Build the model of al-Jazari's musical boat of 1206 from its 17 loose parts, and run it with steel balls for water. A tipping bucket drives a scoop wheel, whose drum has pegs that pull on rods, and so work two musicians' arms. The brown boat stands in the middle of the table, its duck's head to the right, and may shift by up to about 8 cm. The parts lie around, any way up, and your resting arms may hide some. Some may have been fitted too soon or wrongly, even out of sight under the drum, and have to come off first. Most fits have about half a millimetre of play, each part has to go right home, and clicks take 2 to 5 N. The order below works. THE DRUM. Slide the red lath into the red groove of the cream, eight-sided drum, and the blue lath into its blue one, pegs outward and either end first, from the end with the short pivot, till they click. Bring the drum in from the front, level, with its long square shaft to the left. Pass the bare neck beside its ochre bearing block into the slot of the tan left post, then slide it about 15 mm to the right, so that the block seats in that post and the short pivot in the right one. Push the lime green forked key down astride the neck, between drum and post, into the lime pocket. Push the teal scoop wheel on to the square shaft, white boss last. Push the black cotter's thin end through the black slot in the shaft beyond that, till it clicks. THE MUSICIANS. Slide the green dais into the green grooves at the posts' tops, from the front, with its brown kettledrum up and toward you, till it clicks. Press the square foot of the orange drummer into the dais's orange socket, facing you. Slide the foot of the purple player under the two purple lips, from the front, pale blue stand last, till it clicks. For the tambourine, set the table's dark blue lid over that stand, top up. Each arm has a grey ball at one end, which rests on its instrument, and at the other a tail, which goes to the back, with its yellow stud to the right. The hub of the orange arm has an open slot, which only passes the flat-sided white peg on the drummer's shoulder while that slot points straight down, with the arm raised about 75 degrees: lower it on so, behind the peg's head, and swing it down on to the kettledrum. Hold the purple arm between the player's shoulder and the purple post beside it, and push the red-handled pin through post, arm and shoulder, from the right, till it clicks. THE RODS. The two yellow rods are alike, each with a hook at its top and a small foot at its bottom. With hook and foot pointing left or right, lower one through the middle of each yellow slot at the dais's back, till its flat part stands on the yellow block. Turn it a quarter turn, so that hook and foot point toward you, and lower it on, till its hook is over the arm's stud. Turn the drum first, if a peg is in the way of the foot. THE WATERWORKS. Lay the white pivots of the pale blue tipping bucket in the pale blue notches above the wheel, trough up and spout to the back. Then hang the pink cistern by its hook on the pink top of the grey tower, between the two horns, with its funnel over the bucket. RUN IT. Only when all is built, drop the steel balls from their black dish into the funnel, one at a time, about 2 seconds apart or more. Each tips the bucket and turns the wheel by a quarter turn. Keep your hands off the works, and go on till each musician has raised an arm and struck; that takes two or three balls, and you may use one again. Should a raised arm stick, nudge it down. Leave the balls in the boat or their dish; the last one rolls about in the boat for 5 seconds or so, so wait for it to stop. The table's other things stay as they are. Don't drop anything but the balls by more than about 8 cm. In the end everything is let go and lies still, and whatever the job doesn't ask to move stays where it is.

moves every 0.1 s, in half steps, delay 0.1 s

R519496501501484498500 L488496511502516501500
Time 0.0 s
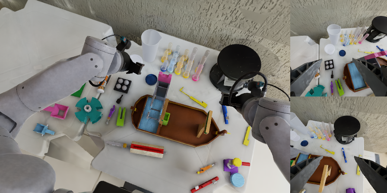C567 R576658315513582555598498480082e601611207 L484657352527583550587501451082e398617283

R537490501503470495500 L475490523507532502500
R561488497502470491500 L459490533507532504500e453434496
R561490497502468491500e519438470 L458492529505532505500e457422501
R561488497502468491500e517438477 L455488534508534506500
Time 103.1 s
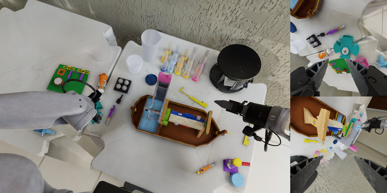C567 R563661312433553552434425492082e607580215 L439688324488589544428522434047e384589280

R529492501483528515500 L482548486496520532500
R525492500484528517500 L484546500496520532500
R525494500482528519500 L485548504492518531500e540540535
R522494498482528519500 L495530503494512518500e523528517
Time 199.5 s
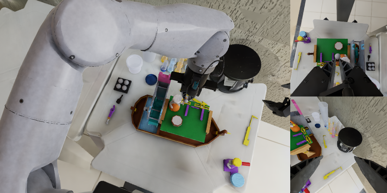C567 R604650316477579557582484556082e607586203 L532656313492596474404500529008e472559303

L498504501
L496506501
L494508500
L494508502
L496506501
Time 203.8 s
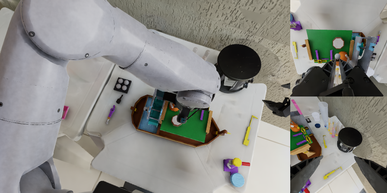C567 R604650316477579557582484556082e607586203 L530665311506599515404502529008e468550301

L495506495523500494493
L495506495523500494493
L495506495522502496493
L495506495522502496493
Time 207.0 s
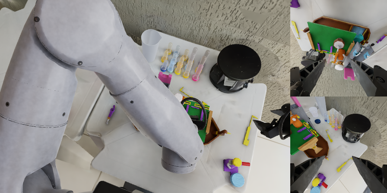C567 R598662300481582554590493542072e605585191 L526661303518583553402513513062e472552300

R481540451489516505500 L502490506485486491507
R478550440485516506500 L501488510483484490500
R487534458489510505500 L504490507490490492500
R488532460489512505500 L500490508490488492500e476494504
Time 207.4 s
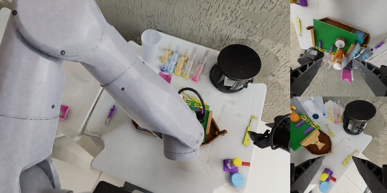C567 R594670290485586549595499532071e604584187 L526659305518587547402520501081e464553304

R487540452486516504500 L498488509485484491500e467494507
R482550439483516505500 L499482519487482489500
R489534457488512503500 L504486514492490492500
R491530457488512503500 L499488513490490492500
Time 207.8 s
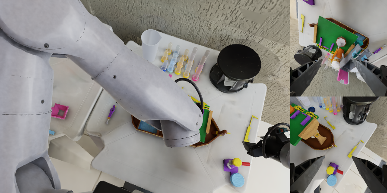C567 R592678281487590542597503522071e604584185 L525657307518590541404524489081e457553306

R492536446486514504500 L496486516485484491500
R489544435484516502500 L493484520485480489500
R492528454490512501500 L497488513492488492500
R491522451490510503500 L493490514492488492500
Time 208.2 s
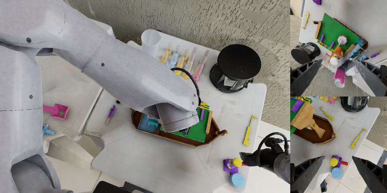C567 R591685272490593536599506512071e603583183 L523655310519592535407528477081e449554307

R495526439490514501500 L489488520487486491500
R494532427487516499500 L486484524485482489500e452498500
R493520450490510501500 L492488519492486492500e470496497
R496520452494508500500 L486486524494486491500
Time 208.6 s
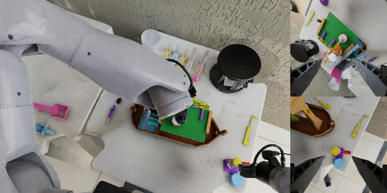C567 R590691261493595530600506502071e602581179 L521654312521593528411531465081e441555308

R497526441493512498500 L476486529489482490500
R494530429491514498500 L473486532487480489500
R495538448495512497500 L463488539486478485500
R497546457497510495500 L452488546483474484500
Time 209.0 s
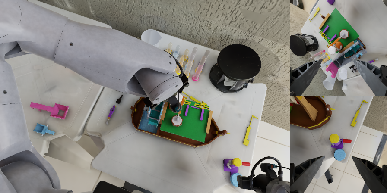C567 R590696250498596527600504494071e601580177 L516652318525594524419533452081e431557307

R495534472497506497500 L463492532489480488500
R495534489 L463494532491482490500
R499542502501502498500 L452496537488480487500
R499540502501504498500 L450496540489478488500
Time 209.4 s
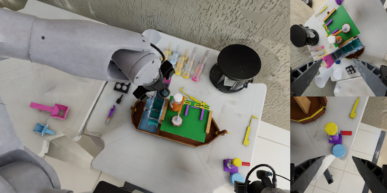C567 R590704246502596526599501490071e602582179 L507651325530594519430535438081e417560304

R494522500 L450498540491478488500
R498506499 L447500541490480486500
L443500544490478486500
L443502544491476488500
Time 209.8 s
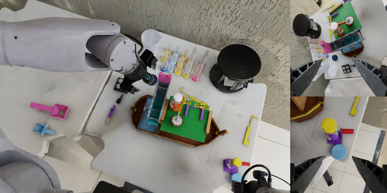C567 R590707246503596527599500489071e603584182 L498651331535592516441535427081e406565300

L443502544492478486500
L445504543492478486500
L446504547490476486500
L447504549490474486500
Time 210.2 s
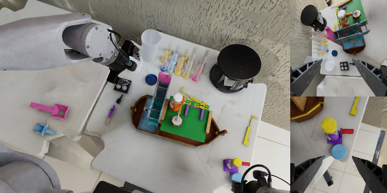C567 R589707246503596527599500489071e603584182 L487652340541590517457535417081e396569293

L455504543493478487500
L460502545490476486500
L460500554490472484500
L472498542495480489500
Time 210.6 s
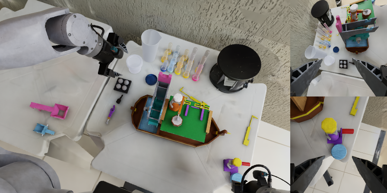C567 R589707246503596527599500489071e603584182 L478653348547587517475532409081e392573289

L478494541493480489500
L479490547490474486500
L483492538496480491500
L487492530496482491500
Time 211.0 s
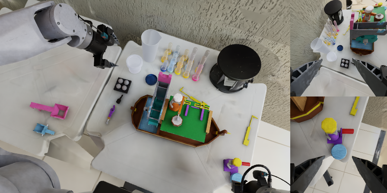C567 R589707246503596527599500489071e603584182 L472653358552583521495527404081e391574289

L486490533493480489500
L482490536494480491500
L491492523497488495500
L494494518497490497500
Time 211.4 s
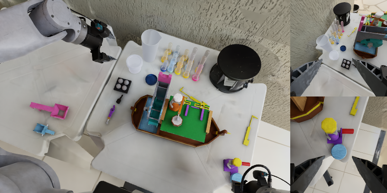C567 R589707246503596527599500489071e603584182 L469652363554581523508522403081e391575289

L494494516497488495500
L492492517497490495500
L493494514497492497500
L495494514499492496500
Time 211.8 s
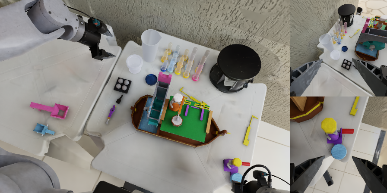C567 R589707246503596527599500489071e603584182 L467651366555580525516519403081e391575289

L497494511499492496500
L495494512497492497500
L495494512497492497500
L498494509
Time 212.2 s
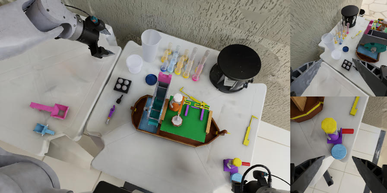C567 R589707246503596527599500489071e603584182 L466651368555579526522516404081e391576289

L501496504
L503496503
L503496503
L503494503
L501496502
hold
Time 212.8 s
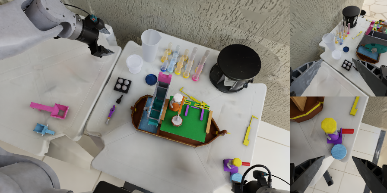C567 R589707246503596527599500489071e603585183 L466650369555579527524516404081e391576289

hold
R499518504
R500532508499498498500
R498536509
R496522507
R497518505
